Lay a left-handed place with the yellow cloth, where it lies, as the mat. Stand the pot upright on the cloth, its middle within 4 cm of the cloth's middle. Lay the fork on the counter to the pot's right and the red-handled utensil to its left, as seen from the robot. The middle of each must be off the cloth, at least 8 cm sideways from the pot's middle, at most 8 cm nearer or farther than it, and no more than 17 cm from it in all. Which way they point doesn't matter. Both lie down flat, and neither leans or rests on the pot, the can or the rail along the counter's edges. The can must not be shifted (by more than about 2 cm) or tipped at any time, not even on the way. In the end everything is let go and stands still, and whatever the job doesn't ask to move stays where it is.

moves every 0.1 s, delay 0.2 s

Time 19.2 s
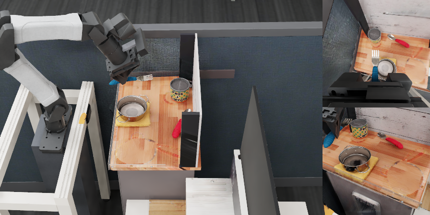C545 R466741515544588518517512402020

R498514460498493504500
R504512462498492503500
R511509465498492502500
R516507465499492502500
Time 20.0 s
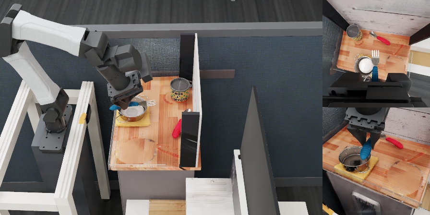C545 R469744490541589517517510402020

R512525477499495501500
R506532483500495502500
R499537489501496504500
R490543495502497507500
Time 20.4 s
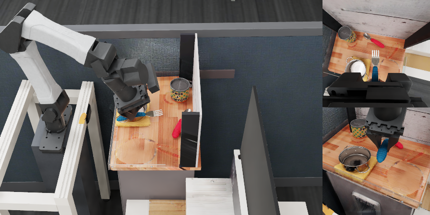C545 R475748482544588516518509402020

R490540498502497506500
R491534499501497505500
R491530499501498505500
R491526500501499505500
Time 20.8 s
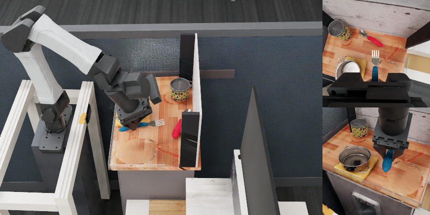C545 R476757480543589517520509402020

R492524500501499505500
R492522500501499504500
R492522500501499504500
R491522500501499505500
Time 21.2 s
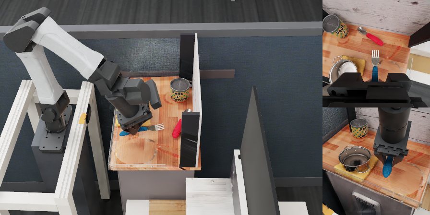C545 R476762480542589517521509403020

R492522500501499505500
R492520500501499505500
R491517500501499505500
R491515500501499504500
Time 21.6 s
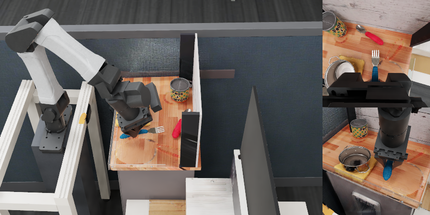C545 R476765480542589517521509403020

R492514500501499504500
R492513500501499504500
R492512500501499504500
R492512500501499504500
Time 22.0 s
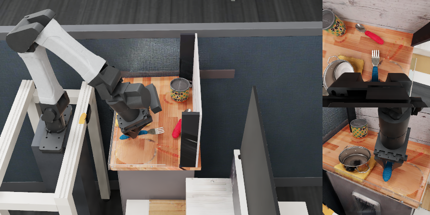C545 R475766480542589518521509403020

R493511500501499503500
R496506500
R499502500
hold
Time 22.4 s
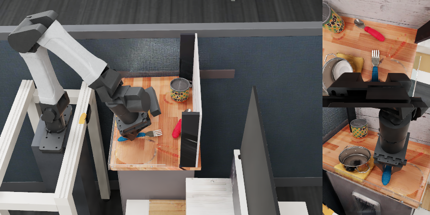C545 R473768480539590519521511403020

hold
R500500500500500500522
R500500500500501500522
R500500500500501500513
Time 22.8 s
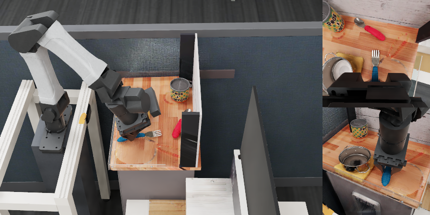C545 R473769480539590519522511403024

hold
hold
hold
hold
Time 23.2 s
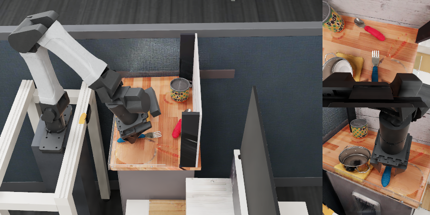C545 R473769480539590519522511403042

R505480497499499497500
R509460494497497494500
R518449494495490489500
R532443493492484483500
R534455498492479484500
R532466504493477487500
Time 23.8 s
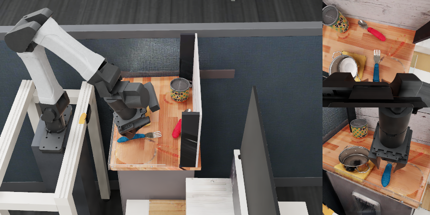C545 R473761479539590520525510404042

R535472508493475487500
R539476511494474486500
R540480512495474486506
R541482513495474486506
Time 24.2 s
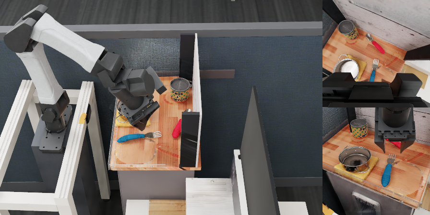C545 R482753479546586522544500410042

R542484514496474485500
R542486515496474485500
R541490515497474485500
R541493515498474485500
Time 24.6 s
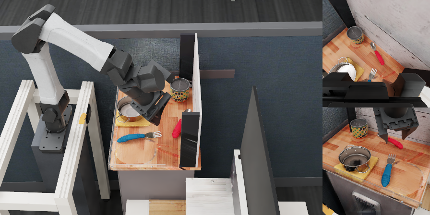C545 R493751482549582531563492423048

R535500515499474486500
R528504515499476488500
R522505515500479490500
R517499512500485492500
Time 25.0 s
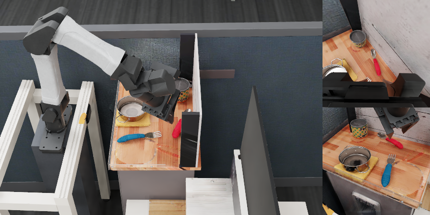C545 R503754485549577541577484438048

R515498510500489493500
R514498508499491494500
R513500507499493495500
R511502507499493496500
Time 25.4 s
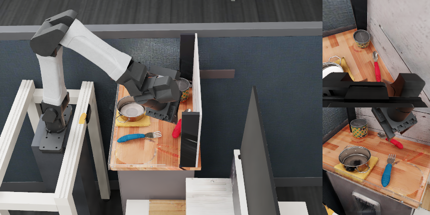C545 R506757487547574548583481448048

R510502508500494496500
R509503508500494497500
R507505509500494498500
R505504508500495498500
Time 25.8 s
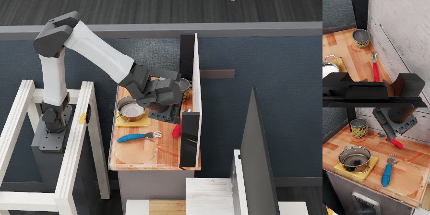C545 R508759487548573549584478451048

R505501508500495498500
R503499507500496499500
R502500507500496499500
R502500507500497499500
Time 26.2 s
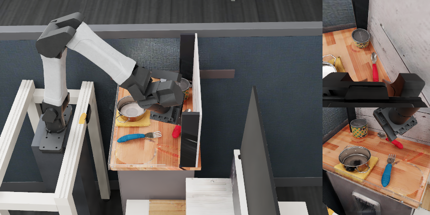C545 R509760488548572550585477452048

R502500507500497500500
R502500505
R502499503
R502497501
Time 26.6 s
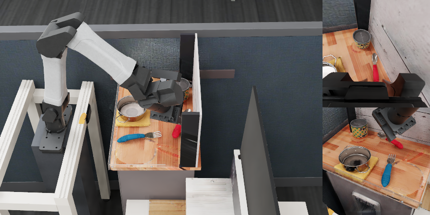C545 R509760489547572551586477454048

R503496500
R503496500
R503496499
R503496499
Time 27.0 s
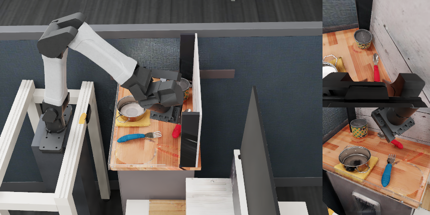C545 R509761489546572552586478455048

R502497499
R502498500
hold
hold
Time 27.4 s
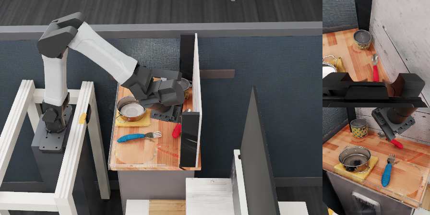C545 R509760489546572552586477455048

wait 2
R501503500
R502506500
R503508501500500499500
R504510501
R502512501501500500500
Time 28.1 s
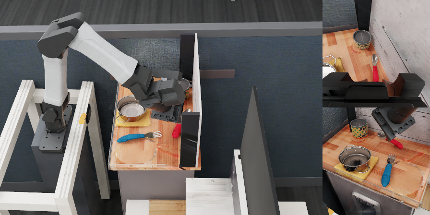C545 R510760489546572552586477455048

R498513501
R498514502
R498513502
R498515502
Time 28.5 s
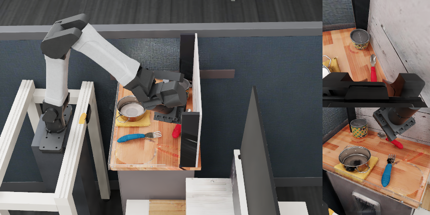C545 R512762489547571552586475456048

R496516502
R495516502
R495517503502500503500
R494518503502500503500
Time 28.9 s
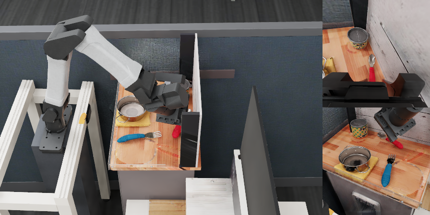C545 R514763489548571552586474456048

R494519503502500503500
R494518503501501503500
R493519503501501503500
R491518503501501504500
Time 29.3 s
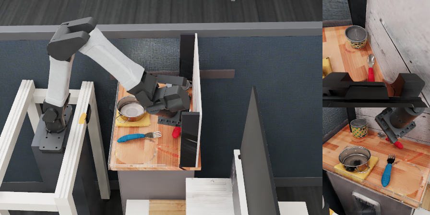C545 R515766489549570552586473456048

R488517502501501505500
R488516502501501505500
R488514502501501504500
R488514502501501504500
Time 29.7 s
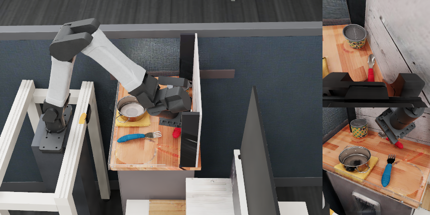C545 R516767490549570553586473457048

R488513502501501504500
R491510502501501504500
R500500500500500500500
hold
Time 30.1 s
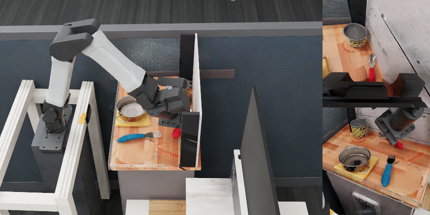C545 R516768490549570553586473456048

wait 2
R500500500500500500495
R500500500500500500495
R500500500500500500490
R500500500500500500490
R500500500500500500490
R500500500500500500490
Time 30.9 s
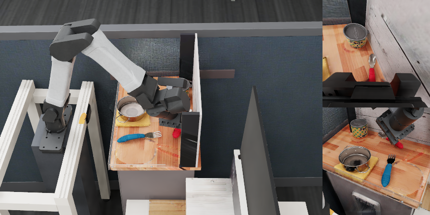C545 R516768490549570553586473456035

R500500500500500500495
R500500500500500500490
R500500500500500500495
R500500500500500500490
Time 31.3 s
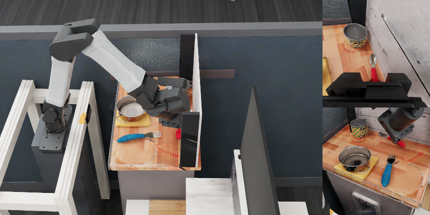C545 R516768490548570553586473456022

R500500500500500500490
R500500500500500500495
R500500499500500500495
R501500499500500500495
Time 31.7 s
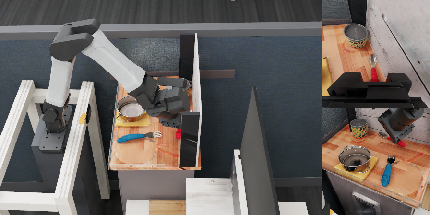C545 R516768490548570553586474456020

R501500499500500500505
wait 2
R495490500
R489479500499500499500
R480464501499501498500
R476451501499503496500
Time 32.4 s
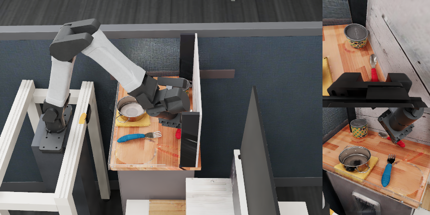C545 R515768490547570553587475457020

R472441504498505495500
R469441508499508496500
R465447515499510497500
R462452521499512499500
